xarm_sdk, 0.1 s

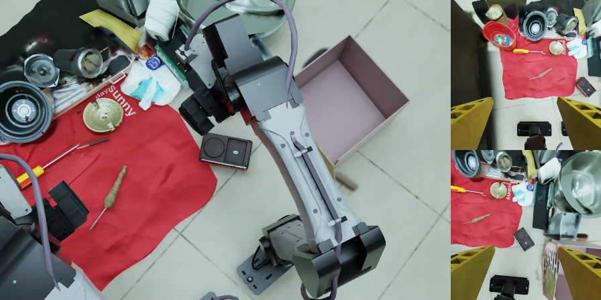R 279 -181 266, 45 0 -89, 9 -99 5, 94. L 269 175 319, 47 0 -88, 0 -100 0, 94. Camera 1 30 1042, 23 -20 -95, -63 -77 1
right.set_servo_cartesian([279.1, -181.0, 266.1, 177.0, -26.6, 6.6])
right.set_gripper_position(850)
left.set_servo_cartesian([268.7, 175.3, 319.5, -180.0, -28.2, 0.0])
left.set_gripper_position(850)

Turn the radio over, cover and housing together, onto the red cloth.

right.set_servo_cartesian([275.8, -174.6, 208.5, 172.4, -27.7, 24.5])
